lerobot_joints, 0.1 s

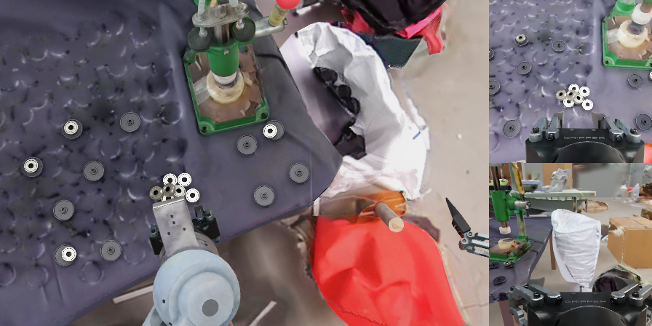R joints -99 80 34 128 9 -14 -5, 412 -210 110, 95 14 -29, 15 -99 0, 103. L joints 24 -40 17 -113 -117 41 -73, 509 209 74, 48 -2 -88, -3 -100 1, 42. Camera 291 183 1215, 22 -7 -97, -31 -95 0
{"right_j1.pos": -99.1, "right_j2.pos": 79.5, "right_j3.pos": 33.6, "right_j4.pos": 128.1, "right_j5.pos": 9.2, "right_j6.pos": -13.9, "right_j7.pos": -4.6, "right_grip.pos": 100, "left_j1.pos": 23.7, "left_j2.pos": -39.8, "left_j3.pos": 17.2, "left_j4.pos": -112.7, "left_j5.pos": -116.8, "left_j6.pos": 40.9, "left_j7.pos": -73.2, "left_grip.pos": 41}

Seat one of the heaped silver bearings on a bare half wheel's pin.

{"right_j1.pos": -99.1, "right_j2.pos": 79.5, "right_j3.pos": 33.6, "right_j4.pos": 128.1, "right_j5.pos": 9.2, "right_j6.pos": -13.9, "right_j7.pos": -4.6, "right_grip.pos": 100, "left_j1.pos": 18.1, "left_j2.pos": -41.4, "left_j3.pos": 21.0, "left_j4.pos": -107.5, "left_j5.pos": -122.9, "left_j6.pos": 42.4, "left_j7.pos": -75.6, "left_grip.pos": 32}
